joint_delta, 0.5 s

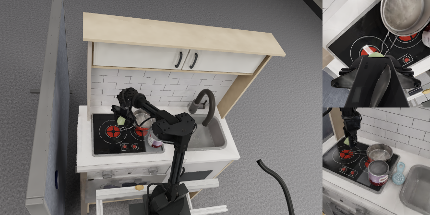R joints 21 17 13 0 58 55, 310 124 73, 0 0 -100, -56 -83 0, 31. Camera -209 240 848, 58 -28 -77, -14 -96 24

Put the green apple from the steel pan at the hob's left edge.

R624529501491469615487
